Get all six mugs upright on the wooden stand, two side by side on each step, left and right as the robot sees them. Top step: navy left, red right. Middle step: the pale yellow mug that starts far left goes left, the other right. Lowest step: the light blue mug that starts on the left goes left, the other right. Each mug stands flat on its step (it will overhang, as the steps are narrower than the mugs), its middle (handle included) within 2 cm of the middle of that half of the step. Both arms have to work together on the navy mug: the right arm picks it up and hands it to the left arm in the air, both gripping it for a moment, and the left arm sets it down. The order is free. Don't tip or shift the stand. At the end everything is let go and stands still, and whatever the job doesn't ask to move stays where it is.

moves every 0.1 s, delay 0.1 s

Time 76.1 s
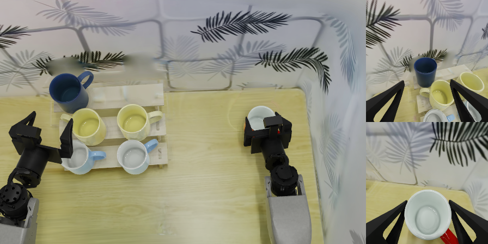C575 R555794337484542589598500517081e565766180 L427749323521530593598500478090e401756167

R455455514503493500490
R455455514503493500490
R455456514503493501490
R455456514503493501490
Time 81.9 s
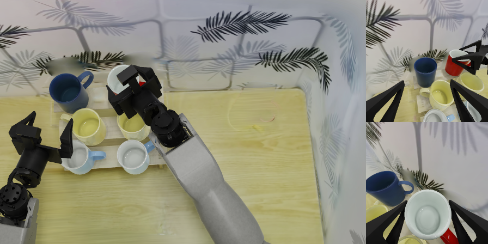C575 R464758351444540572579500562081e550763222 L427749323521530593598500478090e401756167

R501506499
R501504499
R501503499
R501503499
R500503499
R500502499
R500502499
R500502499
R501502499
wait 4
R500501500500500500514
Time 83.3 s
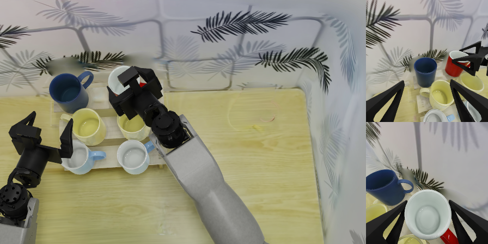C575 R464759351444540572579500562081e550763221 L427749323521530593598500478090e401756167

R500501500500500500510
R500501500500500500509
hold
hold
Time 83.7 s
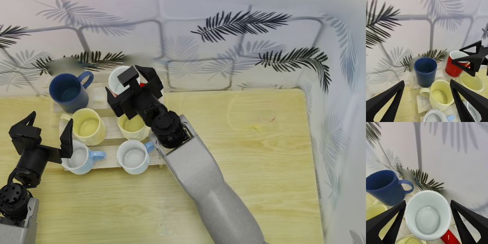C575 R464759351444540572579500562089e550763221 L427749323521530593598500478090e401756167

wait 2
R502492497
R505484494
R507477488502500501500
R508476484503500503500
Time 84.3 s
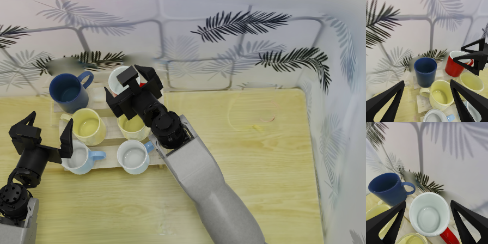C575 R464753349443538573579500562089e551763220 L427749323521530593598500478090e401756167

R509478476504500504500
R510478471506500505500
R508482474506500504500
R506487481504500503500
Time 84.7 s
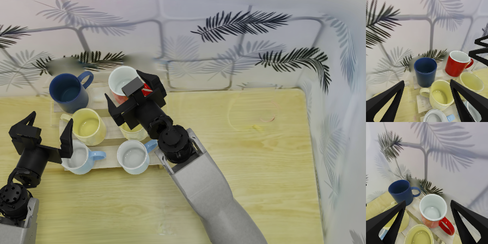C575 R466744341441530575578500562089e553765214 L427749323521530593598500478090e401756167

R504494491
R502499497
hold
hold
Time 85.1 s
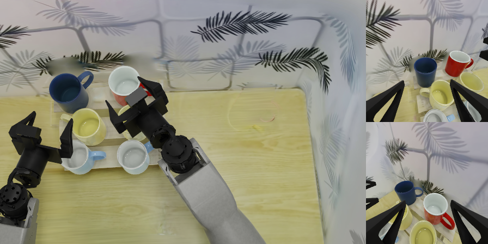C575 R468740336440526575578500562089e555766210 L427749323521530593598500478090e401756167

hold
hold
hold
hold
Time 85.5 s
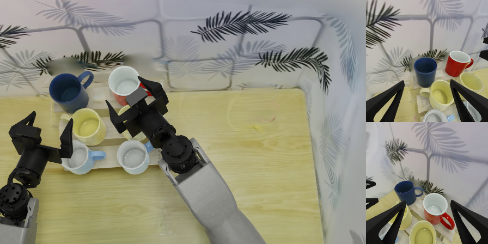C575 R468740336440526576578500562089e555766210 L427749323521530593598500478090e401756167

hold
hold
hold
hold
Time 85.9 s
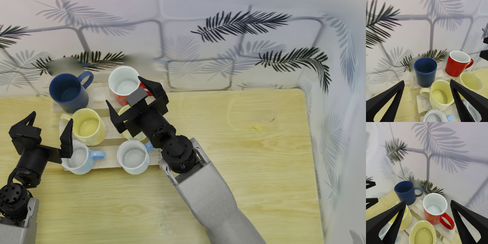C575 R468740336440526576578500562089e555766210 L427749323521530593598500478090e401756167

hold
hold
hold
hold
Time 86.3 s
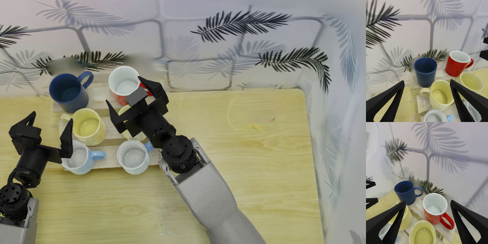C575 R468740336440526576578500562089e555766210 L427749323521530593598500478090e401756167

done
